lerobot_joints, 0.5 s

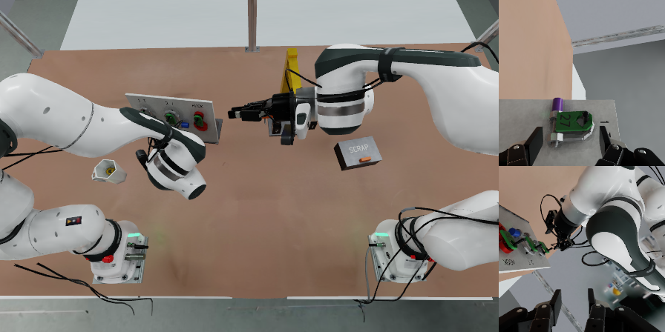R joints 31 -4 24 -129 121 144 88, 324 67 378, 6 97 -24, -73 20 65, 34. L joints 11 18 -67 -155 89 82 115, 395 405 183, 77 62 -15, 21 -1 98, 66. Camera -53 19 935, 36 1 -93, -1 -100 -1
{"right_j1.pos": 30.7, "right_j2.pos": -3.7, "right_j3.pos": 23.9, "right_j4.pos": -129.2, "right_j5.pos": 120.9, "right_j6.pos": 144.5, "right_j7.pos": 88.2, "right_grip.pos": 39, "left_j1.pos": 10.8, "left_j2.pos": 17.9, "left_j3.pos": -66.9, "left_j4.pos": -154.9, "left_j5.pos": 88.7, "left_j6.pos": 81.9, "left_j7.pos": 115.0, "left_grip.pos": 75}

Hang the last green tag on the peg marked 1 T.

{"done": true}
